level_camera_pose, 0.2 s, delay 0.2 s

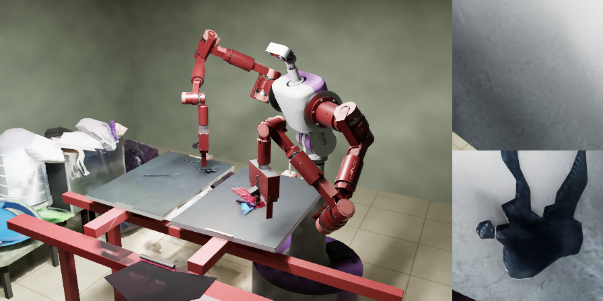R -104 752 1924, 0 100 0, -5 0 100, 84. L 132 732 1401, 2 100 1, -34 -1 94, 92. Camera 810, 0 34 94, 100 0 0
R474688731500600500495500600084 L533683600502600501466499594092

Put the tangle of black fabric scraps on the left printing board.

R474689731500600500495500600084
